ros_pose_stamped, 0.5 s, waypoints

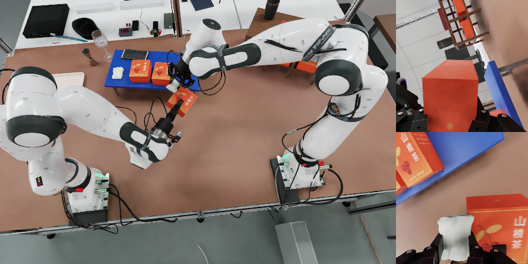R 341 49 286, -2 46 -89, -60 -71 -36, 37. L 280 37 219, 83 -56 -1, 18 29 -94, 50. Camera -320 -10 1136, 43 -3 -90, -10 -99 -2
right_pose: {position: {x: 0.3410, y: 0.0490, z: 0.2864}, orientation: {x: -0.922, y: 0.307, z: 0.083, w: 0.223}}
right_gripper: {position: 0.0370}
left_pose: {position: {x: 0.2801, y: 0.0368, z: 0.2187}, orientation: {x: -0.217, y: 0.678, z: -0.553, w: 0.433}}
left_gripper: {position: 0.0500}

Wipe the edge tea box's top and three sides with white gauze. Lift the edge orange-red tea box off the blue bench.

right_pose: {position: {x: 0.2868, y: -0.0128, z: 0.3194}, orientation: {x: -0.951, y: 0.293, z: 0.090, w: 0.027}}
right_gripper: {position: 0.0000}
left_pose: {position: {x: 0.2439, y: -0.0218, z: 0.2113}, orientation: {x: -0.090, y: 0.731, z: -0.460, w: 0.497}}
left_gripper: {position: 0.0105}
